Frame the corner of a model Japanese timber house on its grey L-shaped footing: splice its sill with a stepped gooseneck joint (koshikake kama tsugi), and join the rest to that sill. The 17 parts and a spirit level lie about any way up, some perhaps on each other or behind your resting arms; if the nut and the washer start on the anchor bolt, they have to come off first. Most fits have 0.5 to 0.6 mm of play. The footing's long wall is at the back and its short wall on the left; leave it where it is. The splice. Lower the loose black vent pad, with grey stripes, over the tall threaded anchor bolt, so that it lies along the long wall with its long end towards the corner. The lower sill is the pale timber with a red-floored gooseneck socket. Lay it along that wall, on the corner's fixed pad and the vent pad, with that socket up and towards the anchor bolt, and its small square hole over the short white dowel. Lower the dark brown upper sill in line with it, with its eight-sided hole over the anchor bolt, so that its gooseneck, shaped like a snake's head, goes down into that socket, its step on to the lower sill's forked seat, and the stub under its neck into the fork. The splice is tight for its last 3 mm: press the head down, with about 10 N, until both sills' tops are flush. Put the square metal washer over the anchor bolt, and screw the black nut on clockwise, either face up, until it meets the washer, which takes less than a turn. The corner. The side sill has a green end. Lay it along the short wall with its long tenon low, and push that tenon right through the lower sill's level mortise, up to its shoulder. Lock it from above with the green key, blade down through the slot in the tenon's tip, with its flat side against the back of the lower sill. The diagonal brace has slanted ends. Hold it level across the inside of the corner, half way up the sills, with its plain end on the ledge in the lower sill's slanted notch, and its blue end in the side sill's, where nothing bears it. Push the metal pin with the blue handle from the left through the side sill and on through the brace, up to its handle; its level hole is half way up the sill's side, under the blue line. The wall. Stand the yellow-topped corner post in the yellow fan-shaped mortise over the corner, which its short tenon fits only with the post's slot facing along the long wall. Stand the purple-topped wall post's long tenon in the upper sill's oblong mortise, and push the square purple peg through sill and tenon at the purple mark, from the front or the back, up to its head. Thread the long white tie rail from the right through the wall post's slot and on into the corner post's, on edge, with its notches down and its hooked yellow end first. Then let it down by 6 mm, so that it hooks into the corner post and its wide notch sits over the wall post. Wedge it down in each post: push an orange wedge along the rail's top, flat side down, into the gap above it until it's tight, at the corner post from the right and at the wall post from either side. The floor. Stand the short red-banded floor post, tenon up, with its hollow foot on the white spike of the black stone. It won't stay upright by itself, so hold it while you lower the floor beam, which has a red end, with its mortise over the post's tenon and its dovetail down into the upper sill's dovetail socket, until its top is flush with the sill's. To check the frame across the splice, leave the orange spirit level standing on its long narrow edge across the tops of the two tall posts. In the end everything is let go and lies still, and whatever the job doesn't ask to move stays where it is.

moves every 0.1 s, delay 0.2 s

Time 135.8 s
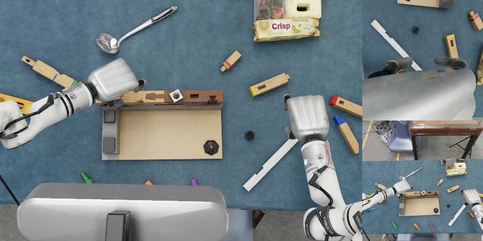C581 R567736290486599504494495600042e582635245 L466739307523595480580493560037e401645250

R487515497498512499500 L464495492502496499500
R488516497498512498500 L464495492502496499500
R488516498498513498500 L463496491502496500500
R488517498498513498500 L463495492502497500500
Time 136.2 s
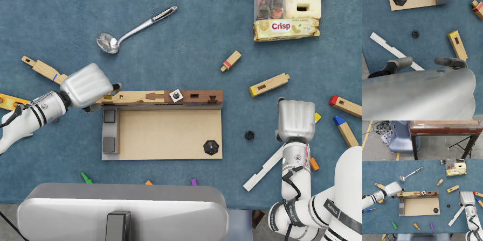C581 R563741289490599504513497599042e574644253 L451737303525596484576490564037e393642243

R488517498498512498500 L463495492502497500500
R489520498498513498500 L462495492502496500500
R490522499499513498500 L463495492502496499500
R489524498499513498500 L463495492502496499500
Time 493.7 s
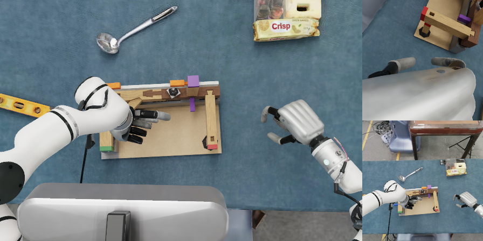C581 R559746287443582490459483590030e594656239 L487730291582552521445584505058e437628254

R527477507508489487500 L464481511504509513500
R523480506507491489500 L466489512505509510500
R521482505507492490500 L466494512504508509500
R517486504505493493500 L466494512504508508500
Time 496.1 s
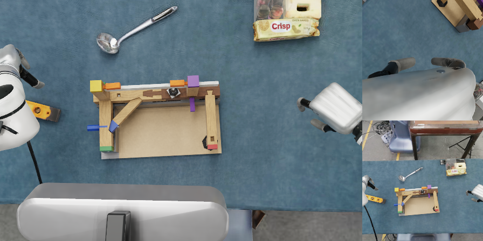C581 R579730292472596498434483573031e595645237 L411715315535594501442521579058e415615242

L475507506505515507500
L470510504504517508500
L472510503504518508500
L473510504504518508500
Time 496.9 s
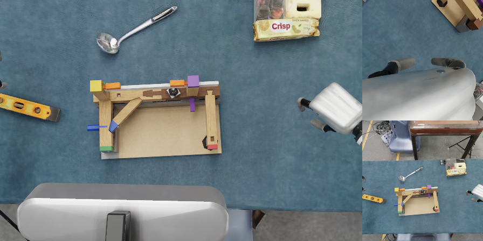C581 R579730292472596498434483573031e595645237 L392722318516599501476503597058e398622237

L493525497501508503500
L494529497502509503500
L494537493501510502500
L495522497501506501500
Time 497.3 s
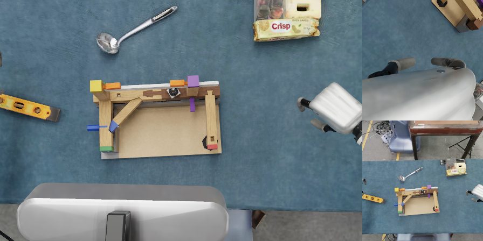C581 R579730292472596498434483573031e595645237 L387733316510599501492500600058e388633234

L496522497501506502500
L494527497501508503500
L493537492500509502500
L496523496500506501500
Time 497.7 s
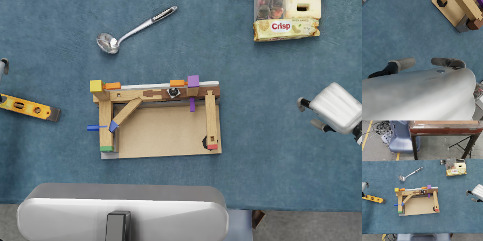C581 R579730292472596498434483573031e595645237 L385744314507600501503499600058e382645231

L495522496500506502500
L495522499502507502500
L494526494500506502500
L496520497500505502500e498524490
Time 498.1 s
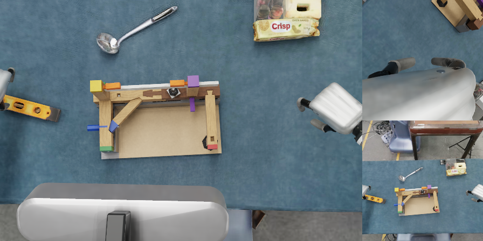C581 R579730292472596498434483573031e595645237 L383755312504600500514499599058e378658225

L497514499501504501500
L497508499501503501500
L497507499500502502500
L498507500500502501500
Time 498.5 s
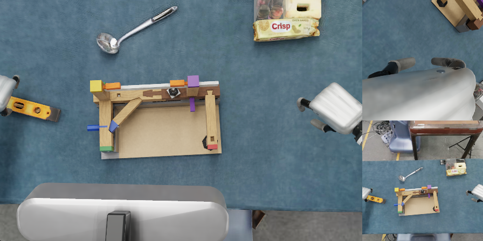C581 R579730292472596498434483573031e595645237 L382763310503600500521499598058e376668221

L499508500500502500500
L497507500501503502500
L498506500501502502500
L500505501501502501500
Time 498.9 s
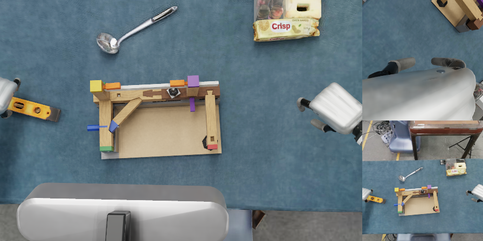C581 R579730292472596498434483573031e595645237 L381766309502600500523500597058e377671220

L501503501
L500502502
L500501502
hold
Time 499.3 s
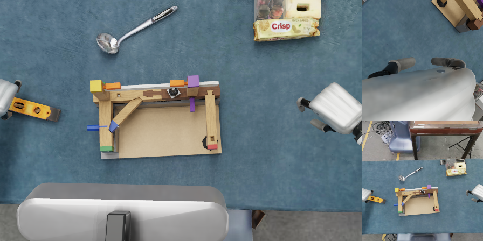C581 R579730292472596498434483573031e595645237 L380768309501600500525499597058e377672221

L501499502
L502499502
L502499502
L501499502e501498505
L501499502e501497504
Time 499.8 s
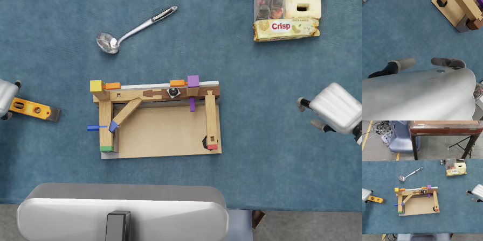C581 R579730292472596498434483573031e595645237 L380768309500600501525499597058e378672221

hold
L498499500
L498500499
hold
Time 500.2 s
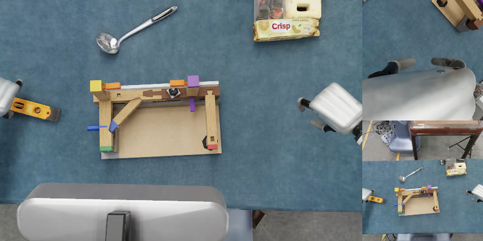C581 R579730292472596498434483573031e595645237 L381768309501600501525499597058e378672222

hold
hold
hold
hold
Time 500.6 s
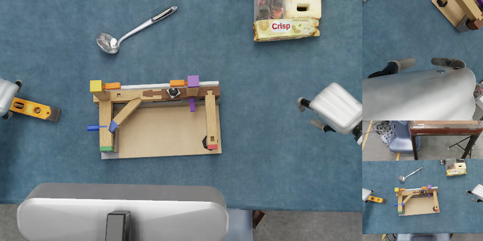C581 R579730292472596498434483573031e595645237 L380768309501600501525499597058e378672222

L501509501500501500500
L501516501
L502519499
L503511500
L502508500
L502509501
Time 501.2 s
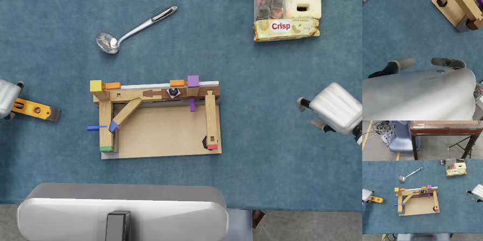C581 R579730292472596498434483573031e595645237 L380773309500600501526499597059e380676224

L502510500
L503509500
L503508500
L503509500
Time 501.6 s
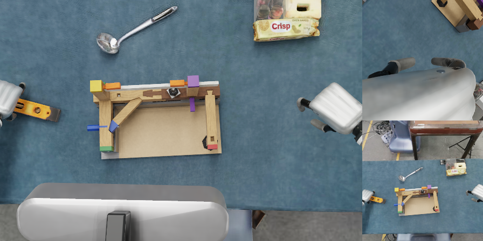C581 R579730292472596498434483573031e595645237 L380776309500600501526499597059e381678225

L502506500
L502503500500501500485
L502502500500501500485
L503503500500501500485
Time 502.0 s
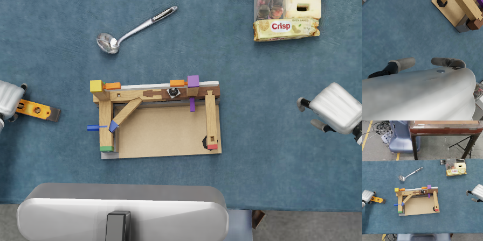C581 R579730292472596498434483573031e595645237 L380778309500600501526499597057e382680226

L503503500500500499493
L503502500500500499460
L502501501500500500462
L502500501500500500466
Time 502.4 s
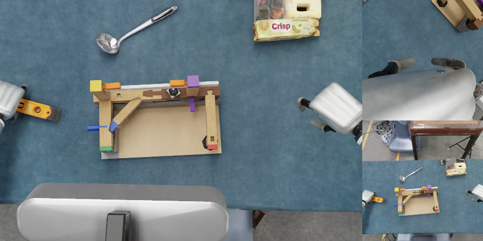C581 R579730292472596498434483573031e595645237 L380779309501600501526499597040e383681226

L502501500500500500466
L502501500500500499466
hold
hold
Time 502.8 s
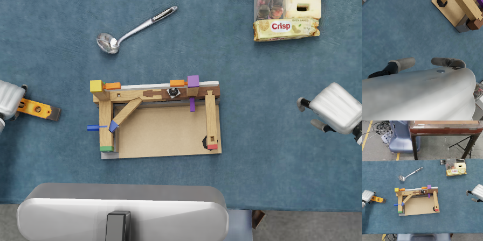C581 R579730292472596498434483573031e595645237 L380779309501600501526498597039e383681226

hold
hold
L500494499
L501488499
L500474501500501501490
